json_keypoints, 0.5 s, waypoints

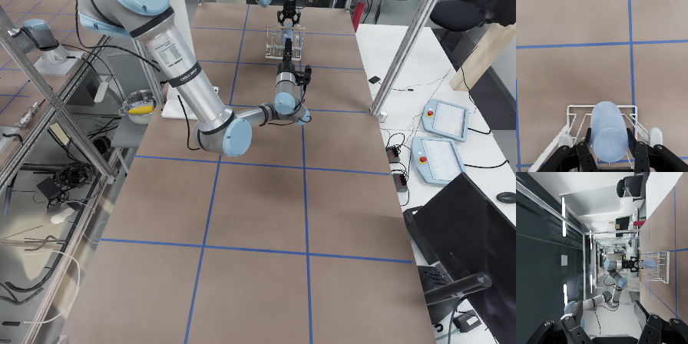R 481 -46 371, 2 98 18, 0 18 -98, 88. L 508 568 142, 0 0 -100, 100 -5 0, 61. Camera 412 -1135 1005, -2 57 -82, 100 6 1
{"right": {"points": [478.9, -164.2, 349.9, 480.9, -55.6, 424.0, 481.2, -36.6, 318.1]}, "left": {"points": [507.0, 567.9, 262.2, 548.0, 566.0, 142.4, 467.2, 569.9, 142.0]}}

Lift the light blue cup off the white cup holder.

{"right": {"points": [479.0, -164.2, 349.8, 480.9, -55.7, 424.0, 481.1, -36.6, 318.1]}, "left": {"points": [506.5, 575.4, 335.2, 527.8, 575.0, 215.4, 487.7, 577.0, 215.0]}}
